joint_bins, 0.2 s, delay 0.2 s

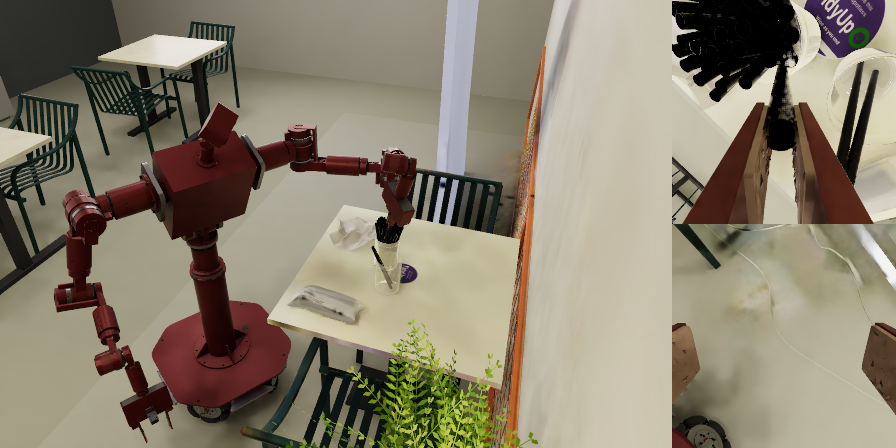R joints 119 -75 -86 -76 19 53 -8, 473 -413 -216, 42 0 -91, -1 -100 -1, 74. L joints -31 46 -17 -80 -99 126 -117, 513 514 256, -33 6 -94, 91 -22 -34, 8. Base. Head 44 49. Camera 1604 -523 1266, -67 49 -56, 59 81 0

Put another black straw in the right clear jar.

128 128 128 128 128 128 128 255 123 132 129 135 127 132 130 10 128 128 128 128 128
